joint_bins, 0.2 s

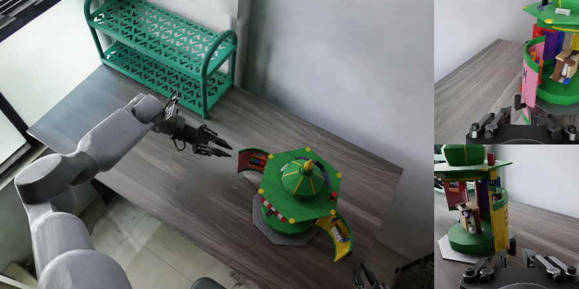R joints -46 17 -41 106 50 22 3, 428 -150 121, 68 65 -34, 69 -73 0, 25. L joints 25 -34 17 -56 -37 -10 65, 540 318 126, 35 -79 -50, -92 -40 0, 27. Camera 62 53 1073, 43 28 -86, 54 -84 0

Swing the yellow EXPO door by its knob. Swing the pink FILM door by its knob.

131 136 128 123 127 123 128 74 126 122 130 129 131 130 124 75
